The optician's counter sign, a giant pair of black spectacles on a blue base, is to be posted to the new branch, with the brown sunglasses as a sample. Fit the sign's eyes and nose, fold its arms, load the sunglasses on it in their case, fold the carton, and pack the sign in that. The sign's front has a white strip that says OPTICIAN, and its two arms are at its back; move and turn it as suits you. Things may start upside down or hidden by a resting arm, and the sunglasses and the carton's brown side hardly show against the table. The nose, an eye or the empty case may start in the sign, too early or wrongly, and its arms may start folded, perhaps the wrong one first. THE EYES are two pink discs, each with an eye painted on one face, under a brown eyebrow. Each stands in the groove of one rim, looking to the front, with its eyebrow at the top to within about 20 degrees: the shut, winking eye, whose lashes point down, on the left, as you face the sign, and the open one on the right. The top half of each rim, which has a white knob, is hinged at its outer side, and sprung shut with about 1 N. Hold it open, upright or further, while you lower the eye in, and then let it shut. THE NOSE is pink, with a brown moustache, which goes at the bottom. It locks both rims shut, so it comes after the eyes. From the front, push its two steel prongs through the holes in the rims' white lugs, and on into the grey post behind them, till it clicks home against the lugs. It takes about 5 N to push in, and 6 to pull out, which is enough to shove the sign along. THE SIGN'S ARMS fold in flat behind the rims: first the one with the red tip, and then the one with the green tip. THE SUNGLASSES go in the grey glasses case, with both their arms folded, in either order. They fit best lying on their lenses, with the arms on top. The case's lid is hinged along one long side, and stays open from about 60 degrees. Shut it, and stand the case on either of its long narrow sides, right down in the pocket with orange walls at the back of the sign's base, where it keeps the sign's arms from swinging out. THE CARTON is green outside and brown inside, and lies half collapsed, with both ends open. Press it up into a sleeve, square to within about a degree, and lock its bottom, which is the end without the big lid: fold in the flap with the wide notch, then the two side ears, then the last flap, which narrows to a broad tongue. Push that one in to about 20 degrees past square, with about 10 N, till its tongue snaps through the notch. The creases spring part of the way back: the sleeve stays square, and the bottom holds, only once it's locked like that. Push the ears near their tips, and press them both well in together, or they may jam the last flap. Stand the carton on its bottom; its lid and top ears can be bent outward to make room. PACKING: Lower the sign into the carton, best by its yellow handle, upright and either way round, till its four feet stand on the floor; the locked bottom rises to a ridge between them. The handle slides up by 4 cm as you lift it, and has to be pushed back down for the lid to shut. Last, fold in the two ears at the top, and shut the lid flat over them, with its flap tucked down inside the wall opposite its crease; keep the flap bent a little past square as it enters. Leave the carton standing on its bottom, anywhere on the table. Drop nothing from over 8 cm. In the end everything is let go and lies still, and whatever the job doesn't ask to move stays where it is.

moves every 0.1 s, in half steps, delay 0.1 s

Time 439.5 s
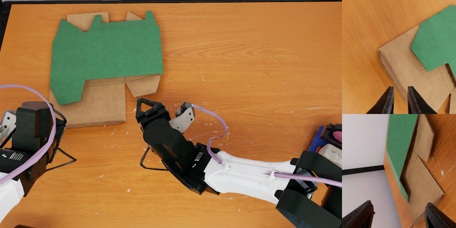C567 R482681329455540580519591464054 L425688321482576562540448575015

R458496549507512503509 L500450529523552528500
R459494552509514504513 L501452527524552526500
R460494555509516504513 L504452526525554527500
R466494548509514504509 L501456522523544523500
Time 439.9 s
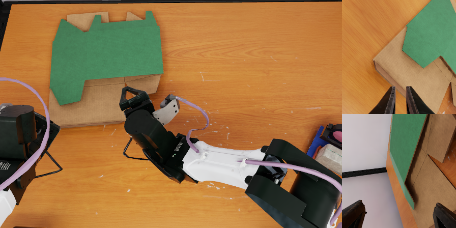C567 R472683337457538582517593466075 L422685321490571569561449561012

R465504550507514503508 L504452521525548527500
R467510549506514501507 L506450520529554528500
R457512558507516503506 L502454514530558531500
R459520558507516503500 L501452512531562533500
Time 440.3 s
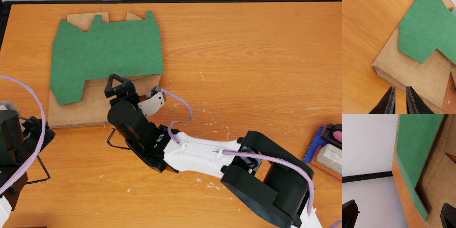C567 R464683345460533586513594469086 L421683320497568573574452548012

R464528556506516501500 L508450512532566536500
R470530552504516500500 L511450514532566536500
R482520540503514499500 L513456515530554531500
R492514534503512499500 L514456513532556532495
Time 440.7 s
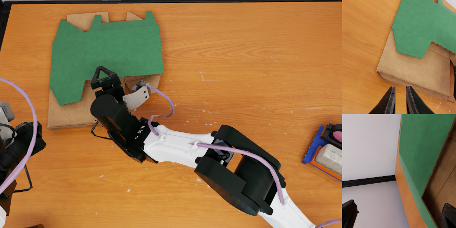C567 R456687352463530588509595472088 L419682319505564577585457531012

R496512529503512497500 L511456509532558532495
R500506524503510499500 L506454507535562535500
R507508518502508496500 L507454505534566537500
R515508511500506496500 L512456503534570537500
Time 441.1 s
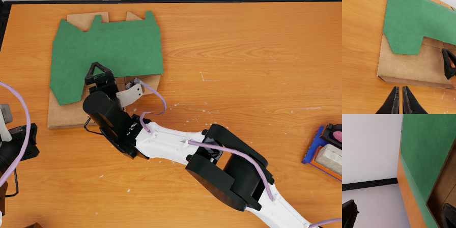C567 R452688356466528590507596473088 L418680318516559579593464509004

R516504509502506496500 L513456501531570538500
R514502508501506498500 L512448503536570538500
R514502508501506498500 L512442503538570539500
R513502510 L511446500538570539500
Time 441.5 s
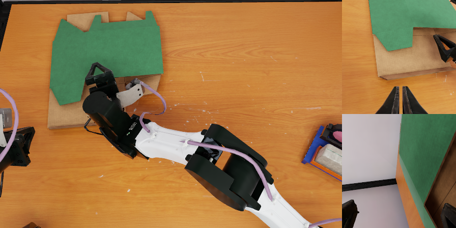C567 R452689356467528590508596473088 L417680316527558577595472487004

R513502510 L508450497536570538500
R514502508 L510454498536562533495
R512502507 L510456498534554528495
R513502510 L514460502530542520500
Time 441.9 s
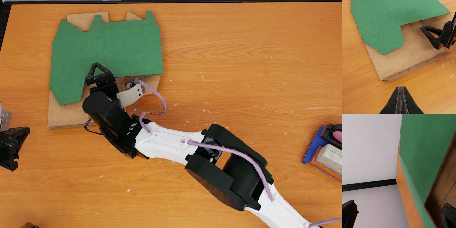C567 R452689356467528590508596473088 L416678314541556572590486459000

R513502510 L511462505527530514500
R514502508 L507462510524520511500
R512502507 L503464512523516508500
R514502508 L501464513523512508500
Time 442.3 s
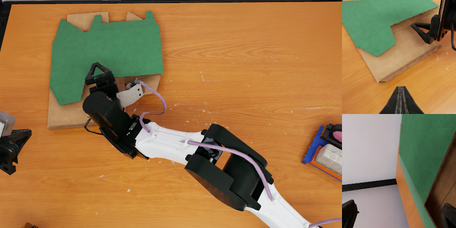C567 R452689356467528590508596473088 L418677313546556569586491450000

R514504508 L500462515523512508500
R514502508 L499462517521510507500
R511502509 L499462517521510507500
R511502509 L497464516521510507500
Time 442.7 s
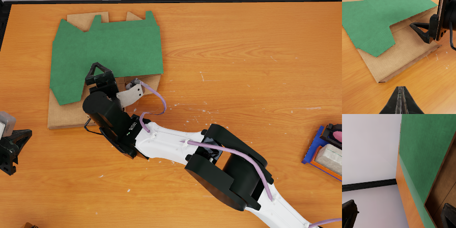C567 R452689356467528590508596473088 L418677312547555569585492449000

R513502510 L497462516521510507500
R512502507 L497462516521510507500
R514502508 L497462516521510507500
R514502508 L497462516521510507500
R512502507 L497462516522510505500
R511502509 L497462516522510505500
R513502510 L497462516522510505500
R512502507 L499464517519510506500
R512502507 L499464517519510506500
R513502510 L499464517519508506500
R513502510 L497464516519508506500
R511502509 L499464517519508506500
R512502507 L497464516519508506500
R513502510 L499464517519508506500
R513502510 L497464516519508506500
R511502509 L499464517519508506500
R511502509 L497464516519508506500
R512502507 L499464517519508506500
R512502507 L497464516519508506500
R512502507 L499464517519510506500
R512502507 L497464516519508506500
R512502507 L499464517519508506500
R512502507 L497464516519508506500
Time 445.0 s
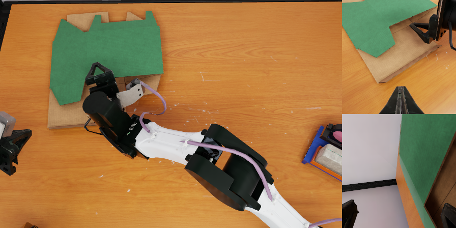C567 R452689356467528590508596473088 L418677312547555569585492449000

R510502507 L499464517519508506500
R508504506 L497464516519508506500
R505504504 L499464517519508506500
R505504504 L497464516519508506500
